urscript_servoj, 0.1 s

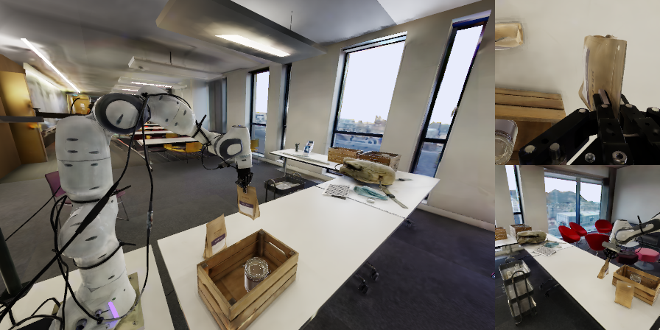R joints -7 4 12 -118 3 132 75, 607 67 305, 18 7 -98, 93 31 19, 7. Camera 93 -650 684, 57 78 -26, 81 -58 3
servoj([-0.1141, 0.0636, 0.2076, -2.0532, 0.0594, 2.3090, 1.3174])
rq_move(235)

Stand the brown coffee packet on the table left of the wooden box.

servoj([-0.1017, 0.1173, 0.2101, -2.0950, 0.0379, 2.4138, 1.3586])
rq_move(254)
